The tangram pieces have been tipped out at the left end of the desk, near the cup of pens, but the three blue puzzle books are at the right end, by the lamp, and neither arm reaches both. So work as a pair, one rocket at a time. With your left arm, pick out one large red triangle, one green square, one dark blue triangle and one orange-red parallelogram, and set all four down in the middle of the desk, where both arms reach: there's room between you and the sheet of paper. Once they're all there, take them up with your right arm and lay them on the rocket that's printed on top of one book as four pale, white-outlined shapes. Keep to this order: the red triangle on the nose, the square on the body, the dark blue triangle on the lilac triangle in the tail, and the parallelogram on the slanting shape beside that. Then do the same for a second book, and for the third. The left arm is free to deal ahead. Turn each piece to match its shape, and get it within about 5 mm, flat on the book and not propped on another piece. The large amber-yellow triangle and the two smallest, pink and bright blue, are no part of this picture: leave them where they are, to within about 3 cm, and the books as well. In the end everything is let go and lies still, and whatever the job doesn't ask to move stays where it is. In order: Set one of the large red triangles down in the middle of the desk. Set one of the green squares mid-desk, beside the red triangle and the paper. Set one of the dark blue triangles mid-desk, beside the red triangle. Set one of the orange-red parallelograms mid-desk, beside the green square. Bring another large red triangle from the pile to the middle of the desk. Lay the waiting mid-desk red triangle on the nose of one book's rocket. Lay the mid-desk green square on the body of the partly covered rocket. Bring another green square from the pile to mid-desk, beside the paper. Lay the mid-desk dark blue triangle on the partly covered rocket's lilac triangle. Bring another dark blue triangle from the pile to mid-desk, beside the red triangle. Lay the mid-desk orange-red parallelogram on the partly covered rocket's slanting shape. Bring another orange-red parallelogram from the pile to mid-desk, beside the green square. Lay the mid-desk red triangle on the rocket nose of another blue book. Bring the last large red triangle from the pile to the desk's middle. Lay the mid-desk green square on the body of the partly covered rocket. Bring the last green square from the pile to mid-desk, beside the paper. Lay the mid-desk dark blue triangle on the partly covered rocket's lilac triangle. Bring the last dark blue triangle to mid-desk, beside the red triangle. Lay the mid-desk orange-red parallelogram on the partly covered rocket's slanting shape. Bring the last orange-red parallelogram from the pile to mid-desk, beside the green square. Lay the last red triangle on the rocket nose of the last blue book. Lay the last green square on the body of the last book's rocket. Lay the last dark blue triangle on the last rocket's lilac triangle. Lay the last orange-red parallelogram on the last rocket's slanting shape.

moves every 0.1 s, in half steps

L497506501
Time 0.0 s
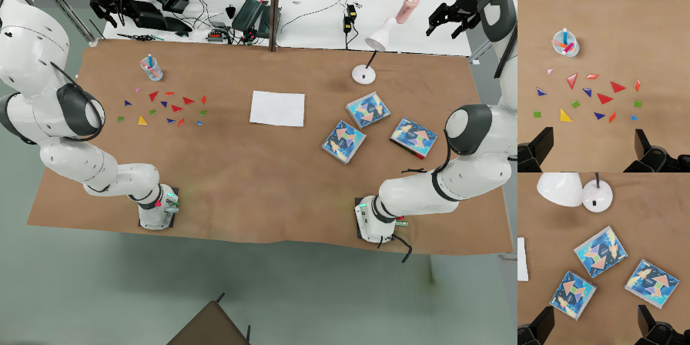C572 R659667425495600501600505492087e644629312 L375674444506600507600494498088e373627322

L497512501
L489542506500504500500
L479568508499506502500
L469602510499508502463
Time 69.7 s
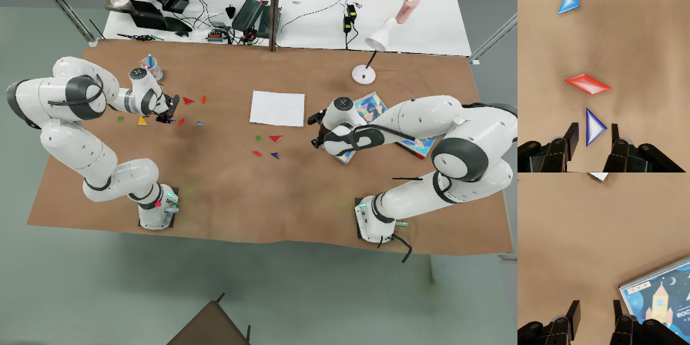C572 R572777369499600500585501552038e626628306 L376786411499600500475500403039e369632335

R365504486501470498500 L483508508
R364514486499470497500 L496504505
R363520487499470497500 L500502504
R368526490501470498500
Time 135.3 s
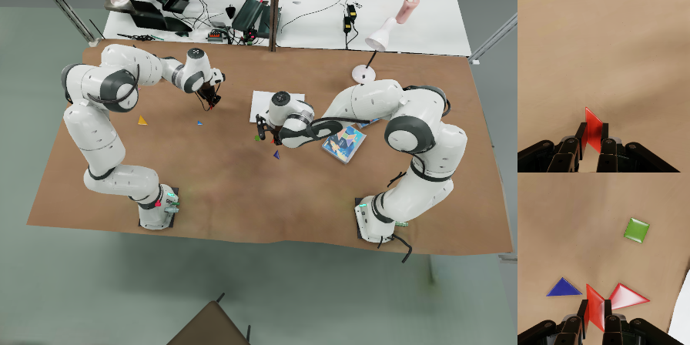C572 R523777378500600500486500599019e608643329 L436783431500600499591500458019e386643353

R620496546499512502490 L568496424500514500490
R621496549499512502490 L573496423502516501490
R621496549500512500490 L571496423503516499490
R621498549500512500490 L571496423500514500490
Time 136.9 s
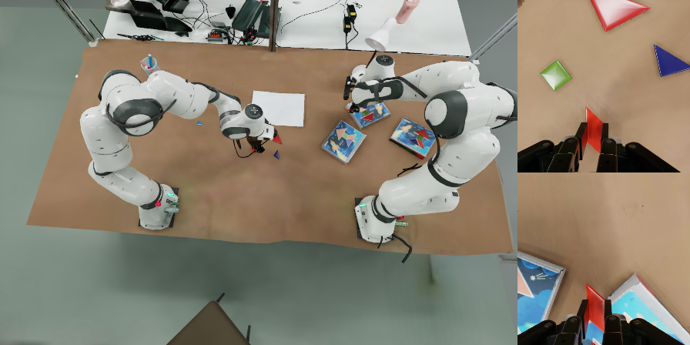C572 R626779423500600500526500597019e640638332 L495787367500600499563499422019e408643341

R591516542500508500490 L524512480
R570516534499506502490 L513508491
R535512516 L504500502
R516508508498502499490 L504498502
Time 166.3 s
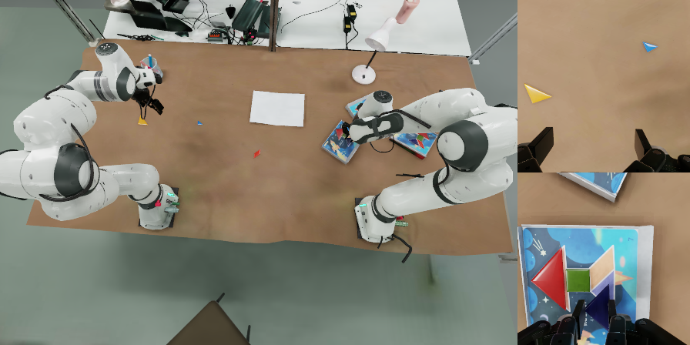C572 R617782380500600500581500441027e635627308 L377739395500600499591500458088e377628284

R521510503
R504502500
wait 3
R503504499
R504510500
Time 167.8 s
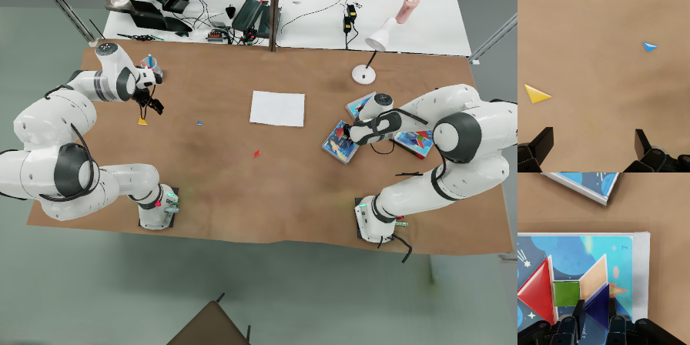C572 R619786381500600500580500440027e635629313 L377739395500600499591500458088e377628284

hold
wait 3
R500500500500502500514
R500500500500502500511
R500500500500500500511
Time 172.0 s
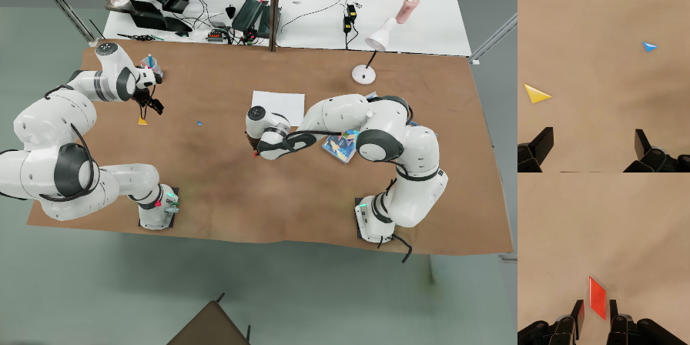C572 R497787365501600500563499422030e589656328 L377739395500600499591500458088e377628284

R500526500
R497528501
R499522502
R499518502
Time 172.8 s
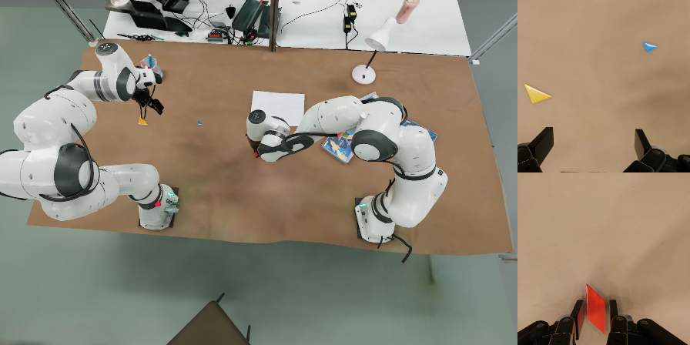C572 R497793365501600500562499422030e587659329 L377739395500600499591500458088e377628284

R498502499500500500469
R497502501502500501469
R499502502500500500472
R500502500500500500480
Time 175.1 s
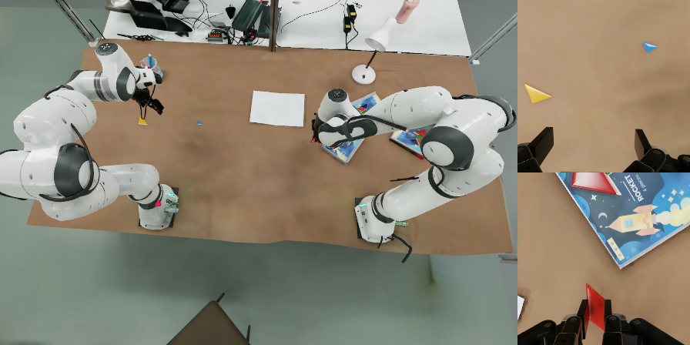C572 R575777379501600500533499406019e625630312 L377739395500600499591500458088e377628284

R628498519500514500490
R630502520502514501490
R630506520502514501490
R627510521499514502490
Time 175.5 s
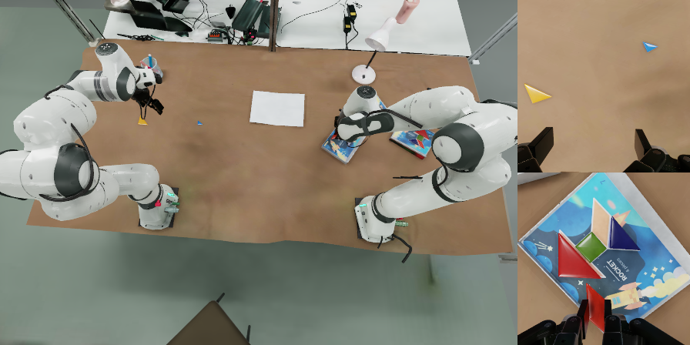C572 R602778384501600500522500402019e632628309 L377739395500600499591500458088e377628284

R625514520499514502490
R597514518502510501490
R576518513502508501490
R539512507
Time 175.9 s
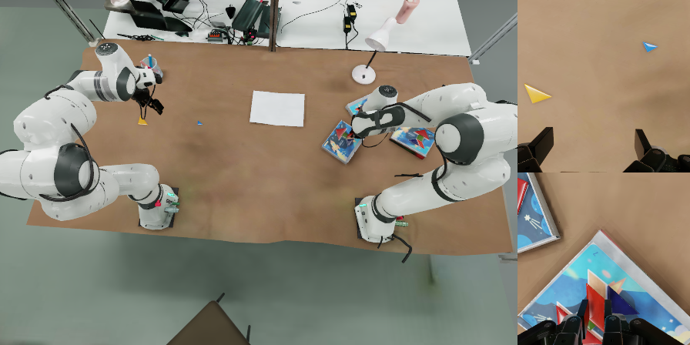C572 R622782387500600500514500401019e635628311 L377739395500600499591500458088e377628284

R522508506
hold
hold
hold
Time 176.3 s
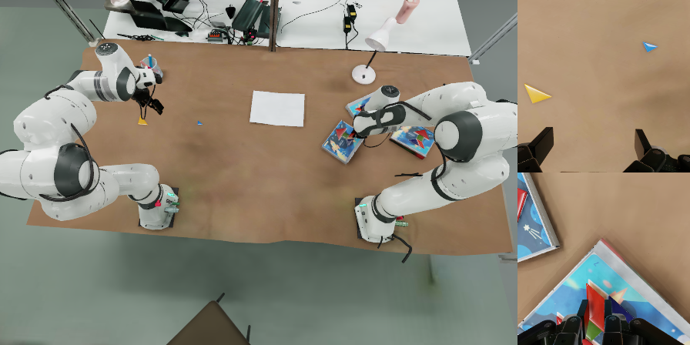C572 R624782388500600500514500401019e636629313 L377739395500600499591500458088e377628284

hold
R498504499
R499508497
R499514497
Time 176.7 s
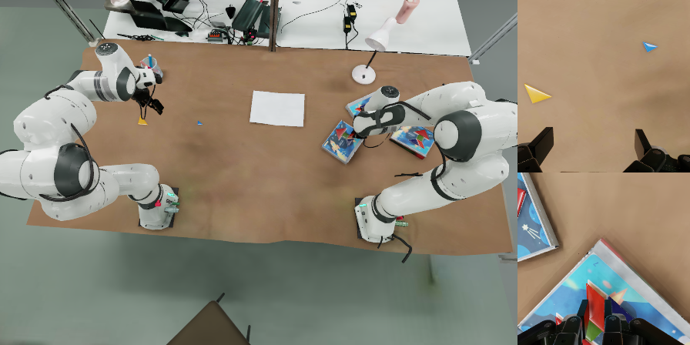C572 R624783387500600500514500401019e636629313 L377739395500600499591500458088e377628284

R501516498
R500512500
R500510500
R498506499
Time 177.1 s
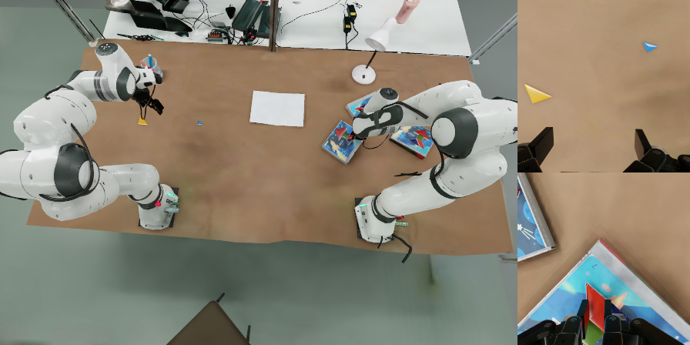C572 R624786387500600500514500401019e635630315 L377739395500600499591500458088e377628284

R498504499
hold
hold
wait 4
R500500500500500500514
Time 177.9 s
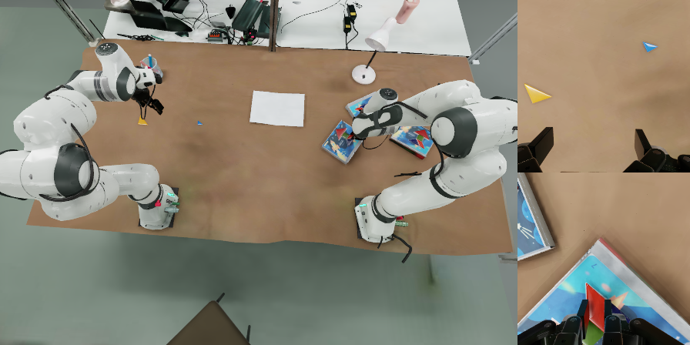C572 R624786387500600500514500401019e635630316 L377739395500600499591500458088e377628284

R500500500500500500511
R500500500500500500511
R500500500500500500505
R500492500
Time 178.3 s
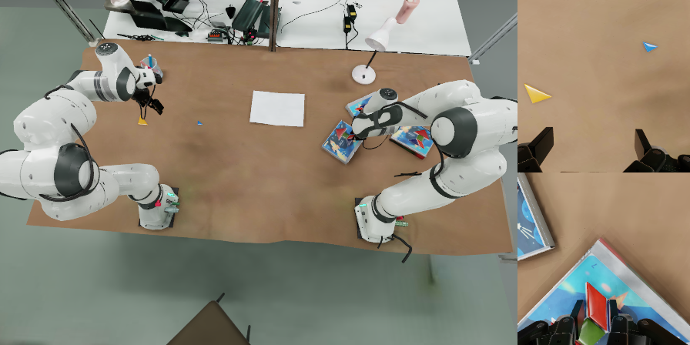C572 R624786387500600500514500401030e635630315 L377739395500600499591500458088e377628284

R500486500
R502466501
R504452500
R518426508499492497540
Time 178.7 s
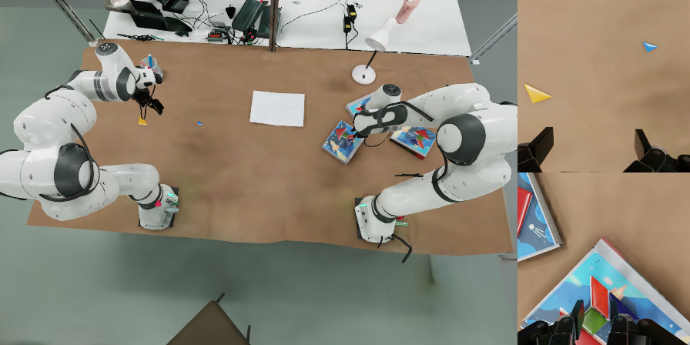C572 R624778388500600501515501401031e637628309 L377739395500600499591500458088e377628284

R529410513499484497540
R545400523498476499540
R551402528498472499540
R557404533498470499537
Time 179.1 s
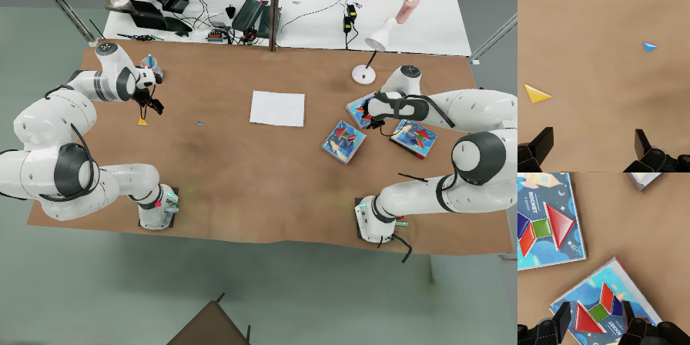C572 R632758394500600501533501406062e641625295 L377739395500600499591500458088e377628284

R557402533498468499529
R556402530498470499520
R555406530498470499512
R544424525498476499500
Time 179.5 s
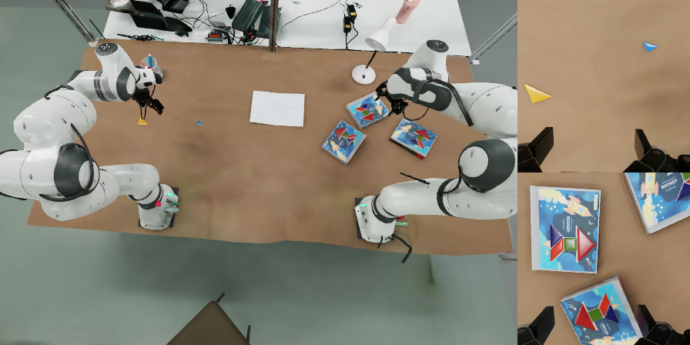C572 R643738401500600501553501415087e643625290 L377739395500600499591500458088e377628284

R537440519498482499500
R523468508498488499500
R512484503
R504496500
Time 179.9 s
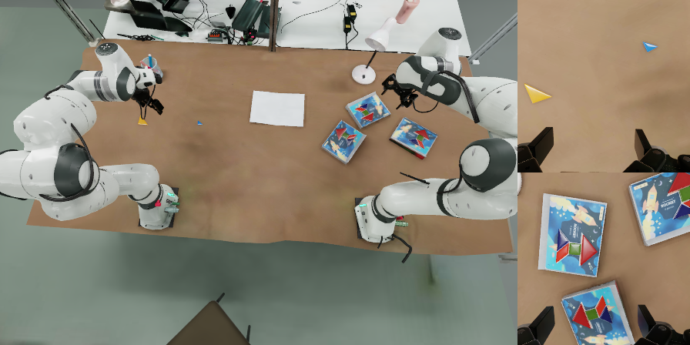C572 R646732403500600500559500419087e644625290 L377739395500600499591500458088e377628284

R504498500
R504498500
R505500498
R505500498
R505500498
R503498499
hold
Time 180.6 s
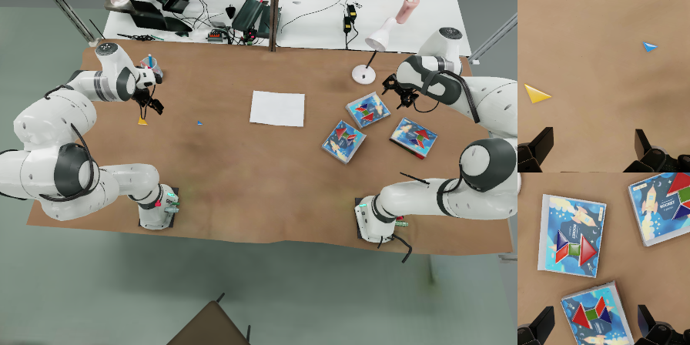C572 R647732403500600500559500419087e644625290 L377739395500600499591500458088e377628284

hold
hold
hold
hold
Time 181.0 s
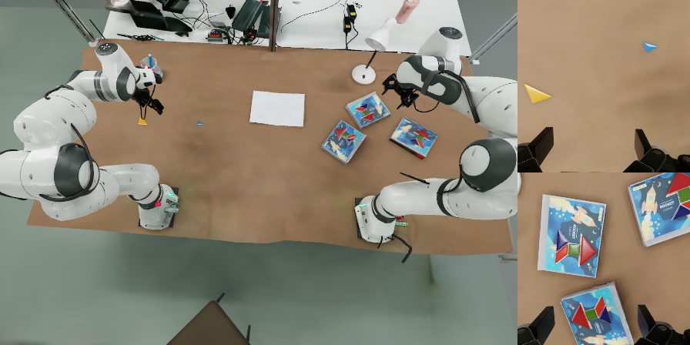C572 R647732403500600500559500419087e644625290 L377739395500600499591500458088e377628284

hold
hold
hold
hold
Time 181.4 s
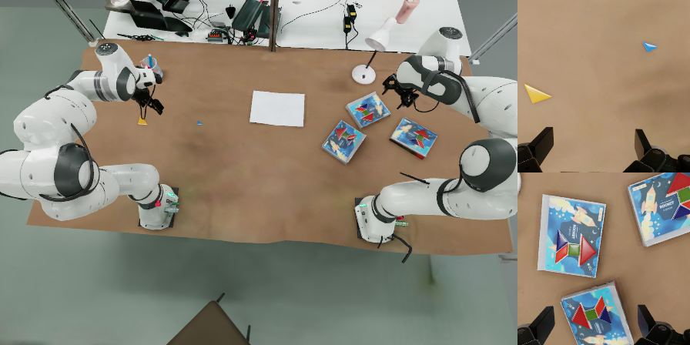C572 R647732403500600500559500419087e644625290 L377739395500600499591500458088e377628284

hold
hold
hold
hold
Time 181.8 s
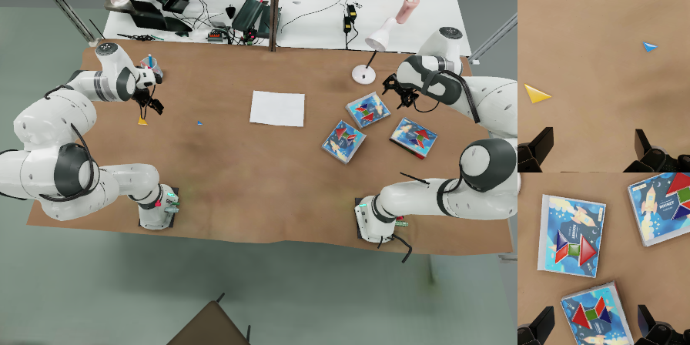C572 R647732403500600500559500419087e644625289 L377739395500600499591500458088e377628284

done
